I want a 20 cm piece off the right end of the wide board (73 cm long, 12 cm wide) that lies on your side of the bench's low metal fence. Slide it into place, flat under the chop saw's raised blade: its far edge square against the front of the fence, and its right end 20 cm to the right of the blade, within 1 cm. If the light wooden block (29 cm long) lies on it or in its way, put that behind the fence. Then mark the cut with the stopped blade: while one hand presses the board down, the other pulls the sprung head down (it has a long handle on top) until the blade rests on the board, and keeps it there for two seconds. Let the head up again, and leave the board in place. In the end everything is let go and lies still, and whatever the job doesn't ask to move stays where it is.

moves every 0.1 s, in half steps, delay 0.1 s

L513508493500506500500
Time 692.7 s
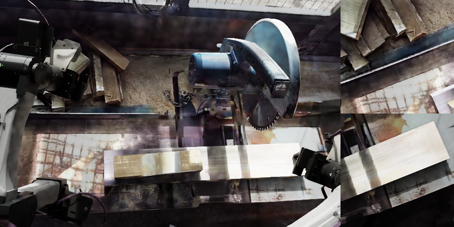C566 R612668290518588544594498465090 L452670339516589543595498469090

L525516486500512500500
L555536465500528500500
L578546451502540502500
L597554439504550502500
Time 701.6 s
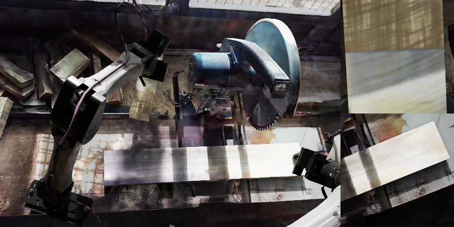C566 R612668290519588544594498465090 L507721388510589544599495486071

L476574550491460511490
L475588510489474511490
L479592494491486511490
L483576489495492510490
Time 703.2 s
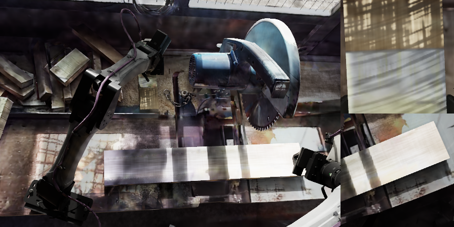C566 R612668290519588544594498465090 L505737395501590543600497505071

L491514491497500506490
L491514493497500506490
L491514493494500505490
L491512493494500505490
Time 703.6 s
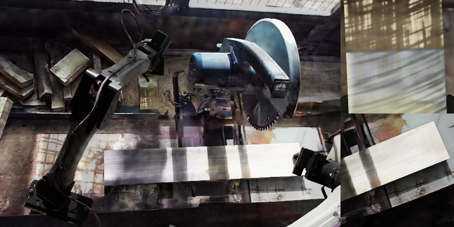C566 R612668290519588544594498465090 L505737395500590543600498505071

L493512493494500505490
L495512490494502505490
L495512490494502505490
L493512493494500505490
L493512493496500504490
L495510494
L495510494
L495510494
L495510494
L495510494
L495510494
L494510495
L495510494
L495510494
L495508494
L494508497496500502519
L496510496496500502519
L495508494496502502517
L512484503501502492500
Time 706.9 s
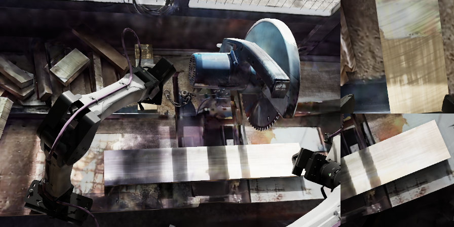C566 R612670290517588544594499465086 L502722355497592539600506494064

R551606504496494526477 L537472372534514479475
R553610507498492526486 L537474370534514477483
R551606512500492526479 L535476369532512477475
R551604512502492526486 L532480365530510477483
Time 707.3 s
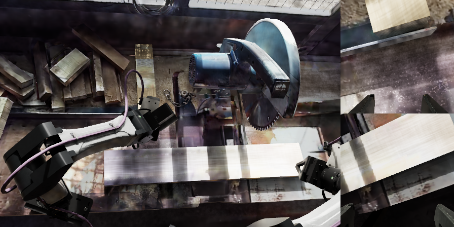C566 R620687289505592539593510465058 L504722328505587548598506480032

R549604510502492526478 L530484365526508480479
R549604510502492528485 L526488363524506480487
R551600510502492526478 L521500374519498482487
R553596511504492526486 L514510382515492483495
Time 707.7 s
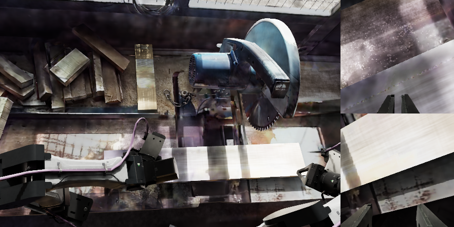C566 R628706290490593536591523466030 L508722302517581556594505466002

R549592510504494526481 L514520402511486485500
R545592506502494526488 L513532415507484489500
R531572505502494524487 L513522441505482490500
R516554503502496524494 L519506460503484486500
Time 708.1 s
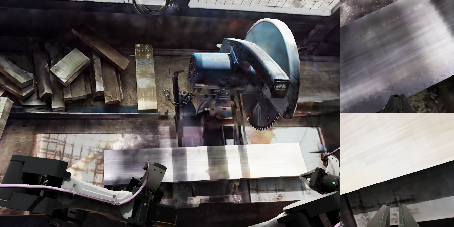C566 R640725291479591534589533468000 L510729283518578559593506464000

R498524500502496520500 L516494481503486484500
R486504499503498516500 L513490493503488488500
R480494498503500514500 L510492499503492490500
R480494498503500512500 L512492499501494492500
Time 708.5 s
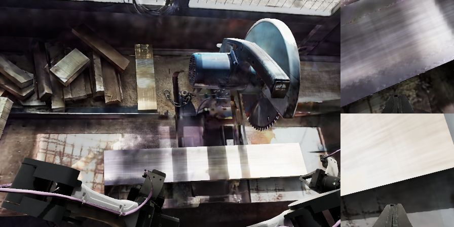C566 R642729291475591534588536470000 L510729281518578560595502469000

R482494498503500512500 L512492497501496494500
R482494498503500512500 L512492497501496494500
R484494499501500510500 L510494497
R490496501501500506500 L506496499
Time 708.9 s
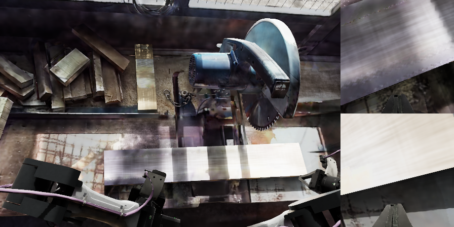C566 R640728291473590534587538470000 L511728281519577561595500470000

R496500500
hold
hold
R502504500
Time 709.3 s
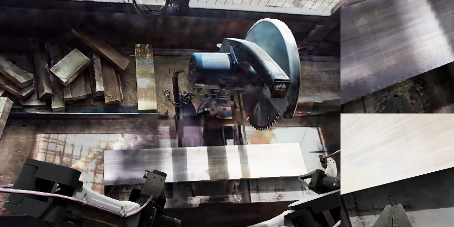C566 R639727291471589535587540470000 L512728281519577561596499471000

hold
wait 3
R502506500 L502506500
R502510500 L502510500
R502522496 L504522500
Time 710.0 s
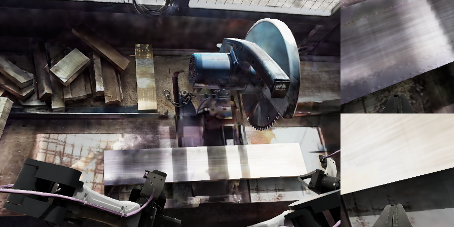C566 R639728291470589535586540470000 L512728281519577562596500471000

R503532494 L506530499
R503546494 L506542499
R503556494 L504550500
R504560496 L498556502
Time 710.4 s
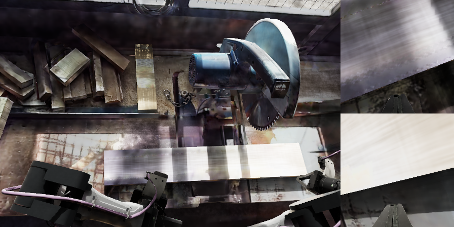C566 R639731290470589535586541470000 L513732281518577562596500471000

R504560500 L498556504
R503550510 L499546512
R502540518 L500534520
R493526533 L493520537
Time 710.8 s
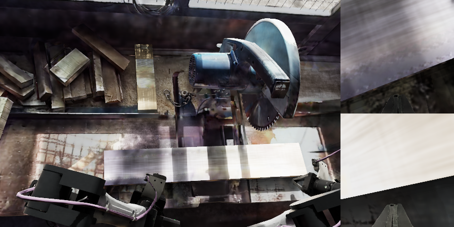C566 R639739290470589535586541470000 L513739281518577562596501471000

R484516548 L485512554
R471510565 L474506567
R466504575 L467498579
R461502586 L461496588
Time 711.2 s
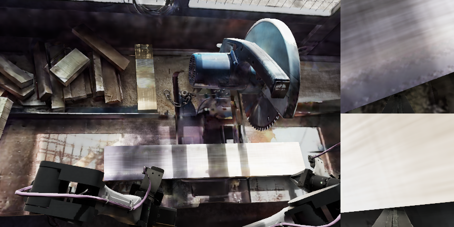C566 R638741294470590533587540470000 L511742288519577561596498471000

R460498592506502499500 L459496588504504502500
R462494594508504499500 L463496583504506502500
R466492591508506499500 L467496579504508502500
R476490572508506497500 L479496556504508500500
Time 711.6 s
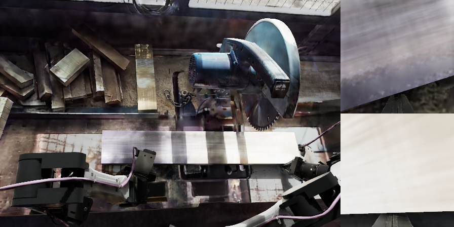C566 R632743304469590530587540470000 L505742301518577561596499473000

R480488568510504497500 L484496548502508500500
R483488562510504497500 L490494543502508498500
R483488560510502497500 L490494545502506496500
R485490560510502495500 L492492543503504494500
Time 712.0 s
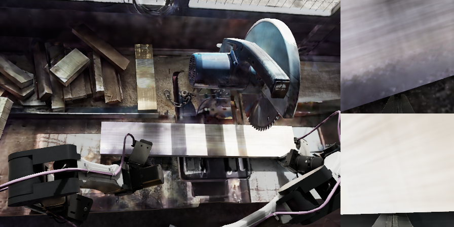C566 R629743310469590530586540468000 L501742308517578560596502471000

R489490555512502495500 L497492536503504494500
R494490551512502495500 L501490532503504494500
R496490545512500495500 L503490530503502492500
R498490542510500495500 L505490530505502492500
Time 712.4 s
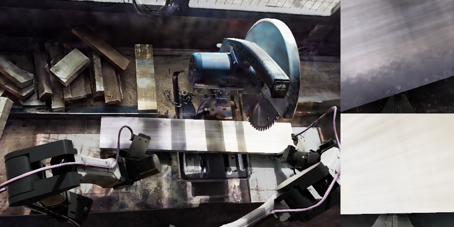C566 R628743313469590530585540467000 L499743313516579559595503470000

R500492542510500495500 L505490530505502492500
R500492542512500495500 L506488526505502490500
R499494538510500495500 L506488528505500490500
R499494536510500495500 L507486530507498489500
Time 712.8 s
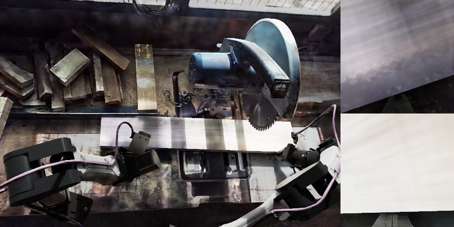C566 R627742314469590531586540467000 L499743314517580558595503468000

R499496536510500495500 L507486530509496489500
R499496536510498495500 L507484530511494489500
R499496534510498495500 L507482530511494489500
R500496526508498497500 L504484528511494489500
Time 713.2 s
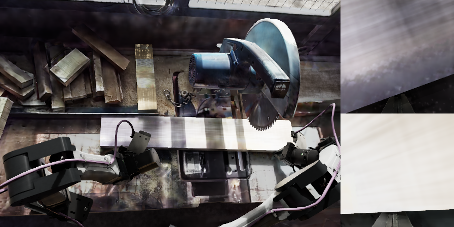C566 R627742316470590532586540468000 L499743314518581557594502467000

R501496514 L504484526511496491500
R503498506 L504486524509496491500
L502486522509494493500
R501500494 L502486522509494493500
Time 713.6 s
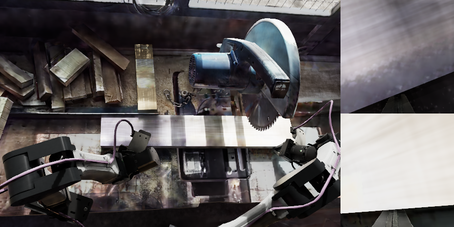C566 R627741320471589535587540470000 L500743315519580557594501467000

R501502494 L502484522509494493500
R501502494 L502484522509494493500
R501502494 L502484520509494493500
R501502494 L502486520509494493500
R501502494 L502486520509494493500
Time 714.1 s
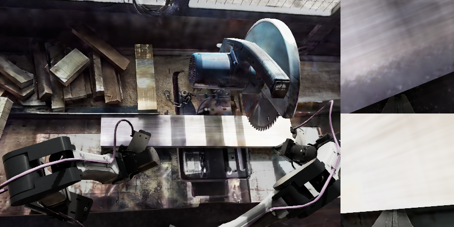C566 R627741320471589535587540470000 L500743315519580557594501467000

R501502494 L502486520509494493500
R501502494 L502486520509494493500
R501502494 L502486520509494493500
R501494488 L501484514509494493500
R501486484500502498500 L501484506509494493500
R496462472505500490500 L498468496509494493500
R491440463512498481500 L493452489509494493500
R490404457521496468500 L484434497504500496500
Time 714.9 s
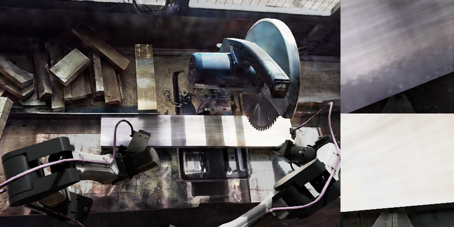C566 R625742318470589535586541470000 L499742315519579558595501468000

R501374464532496453500 L472430506494508501500
R505366469538494447500 L463452517477526514500
R503374470540494446500 L462476521464544523500
R501386470538492447500 L465500517450564528500
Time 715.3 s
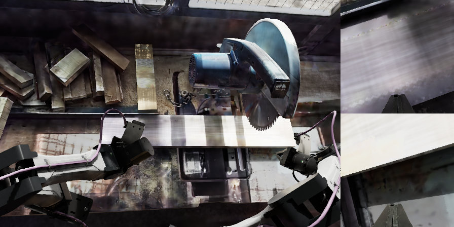C566 R622724311487586549593528476000 L492730323517579559595503469000

R497394466536492449500 L472510506442578529500
R495398468534492449500 L480514500440584525500
R497398470534494451500 L486518495438586523500
R500420478527494460500 L489524485443578519500
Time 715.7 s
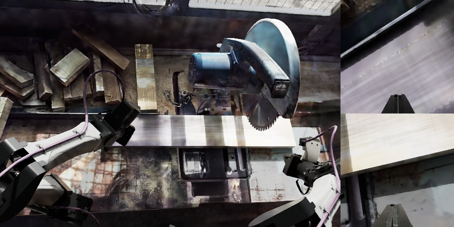C566 R621711306500579562597515480000 L484730331513591538586509449000

R501442486519496468500 L492524481449570514500
R501468494510496479500 L502520472460554507500
R499484494505498486500 L507516469470540503500
R501488494503500490500 L515506469480528496500
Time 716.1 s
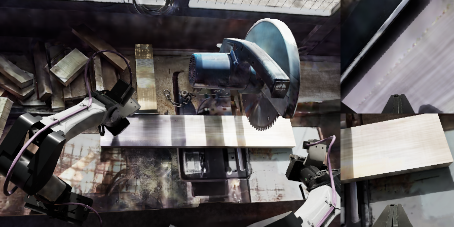C566 R620703304508572569598505483000 L479734333507598517569507428000

R501490492501500490500 L520500472483518491500
R501490492501500490500 L522498478487512489500
R501490492501500490500 L524498480487508487500
R501490492501500492500 L524498480489506487500
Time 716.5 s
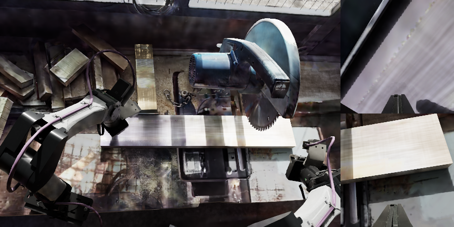C566 R620703304509571570599504484000 L478734332506599514563507423000

R504490496499500492500 L524498480489504487500
R504496498 L523498482489504489500
L519498486491504491500
R502504498 L515498491495502494500
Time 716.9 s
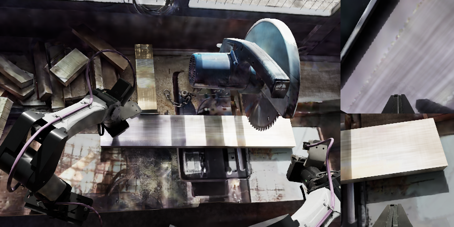C566 R621701304511570570599501484000 L480734331510599510562502422000

R500504498 L507500493
R500504498 L502500498
hold
hold
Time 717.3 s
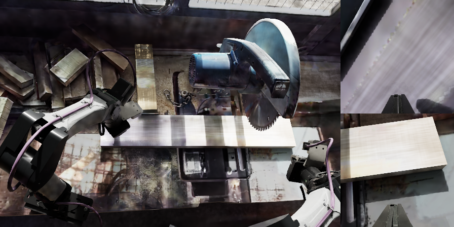C566 R621702303511571570599500484000 L481734330512599508562499421000

hold
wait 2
R509506509502496502500
R519514516504492502500
R546530540508480503500
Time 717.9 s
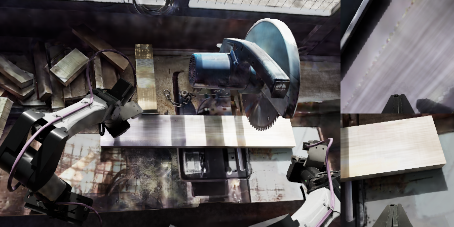C566 R621702303511571569599500484000 L481734330512599508562499421000

R570544562512470503500
R587552579518462502500
R587554581520456502500
R583550583522454502500
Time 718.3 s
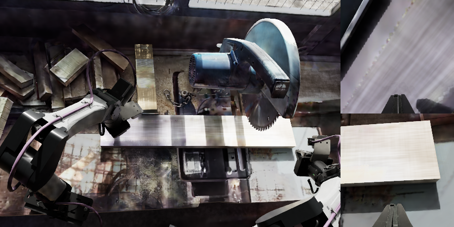C566 R632711312502570572600502496000 L481734330512599508562499421000

R577552582522452504500
R565558575521452508500
R554564570519452512500
R529574556515460515500
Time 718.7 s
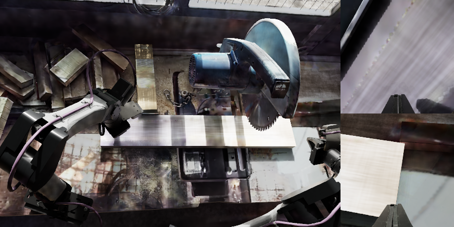C566 R651719326489563577598496518000 L481734330512599508562499421000

R502584542510468519500
R472588521504480524500
R463584513502488524500
R454572506500492524500
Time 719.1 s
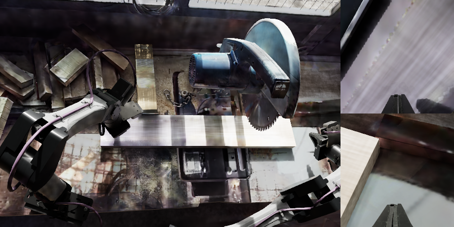C566 R659731332480559578595493530000 L481734330512599508562499421000

R467558511503494516500
R475550510503494512500
R479540510503496512500
R483526510505496510500
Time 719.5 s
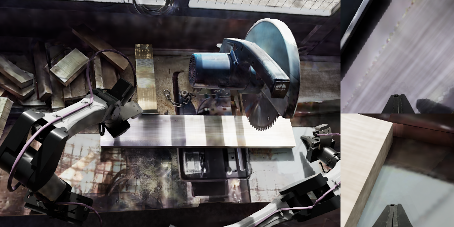C566 R656737332476559577595498531000 L481734330512599508562499421000

R483526510505496510500
R481526508503496512500
R479526508503496512500
R479526508503496514500
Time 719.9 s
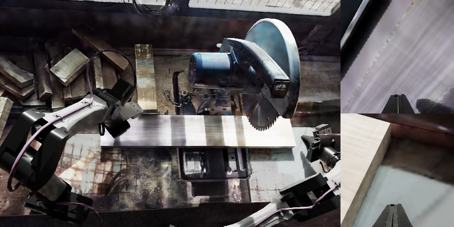C566 R656737332476559577595497532000 L481734330512599508562499421000

R479526508503496514500
R480522506501498512500
R484512503501498510500
R490498501
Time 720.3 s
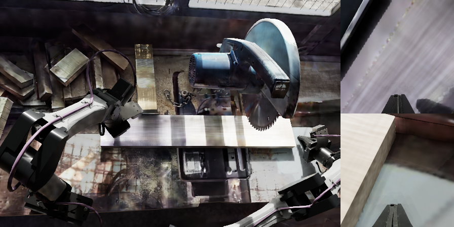C566 R655741333473557577594500533000 L481734330512599508562499421000

R496496500
hold
hold
hold
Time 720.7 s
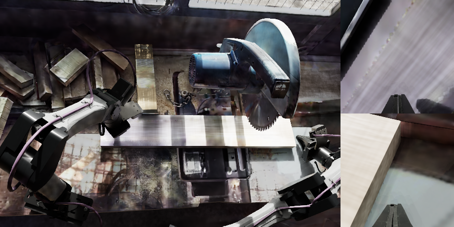C566 R653740333471556578594502533000 L481734330512599508562499421000

hold
hold
hold
hold
